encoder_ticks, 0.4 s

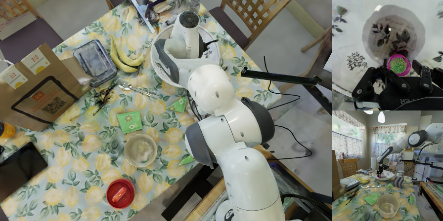R joints -25 65 -8 -70 17 143 -29, 672 -396 33, 16 -3 -99, 22 98 0, 70. Camera 364 -5 1060, 13 -14 -98, -73 -68 0
1759,2784,1958,1255,2244,3673,1718,70

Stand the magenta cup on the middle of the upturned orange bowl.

1754,2803,1961,1284,2245,3666,1717,66
